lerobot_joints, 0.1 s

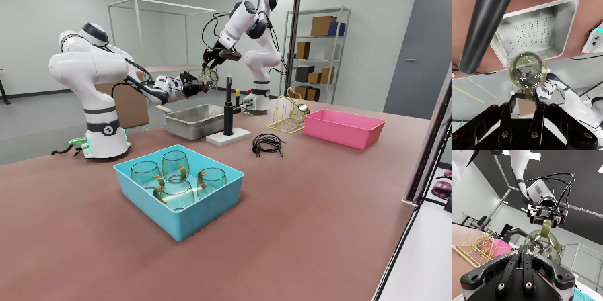R joints -5 -70 117 -117 -49 112 109, 10 46 251, 91 28 32, 11 -87 48, 7. L joints -28 -9 -40 -126 -49 99 -42, 8 35 340, -69 -12 -72, -3 -98 19, 46. Camera 990 -823 429, -64 65 -40, 71 70 1
{"right_j1.pos": -4.8, "right_j2.pos": -70.2, "right_j3.pos": 117.0, "right_j4.pos": -117.2, "right_j5.pos": -48.5, "right_j6.pos": 111.6, "right_j7.pos": 108.6, "right_grip.pos": 8, "left_j1.pos": -27.8, "left_j2.pos": -8.9, "left_j3.pos": -39.8, "left_j4.pos": -126.3, "left_j5.pos": -49.3, "left_j6.pos": 99.4, "left_j7.pos": -41.9, "left_grip.pos": 52}

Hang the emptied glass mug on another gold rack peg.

{"right_j1.pos": -4.8, "right_j2.pos": -70.2, "right_j3.pos": 117.0, "right_j4.pos": -117.2, "right_j5.pos": -48.5, "right_j6.pos": 111.6, "right_j7.pos": 108.6, "right_grip.pos": 0, "left_j1.pos": -28.5, "left_j2.pos": -6.6, "left_j3.pos": -41.2, "left_j4.pos": -126.4, "left_j5.pos": -49.3, "left_j6.pos": 102.4, "left_j7.pos": -42.4, "left_grip.pos": 53}
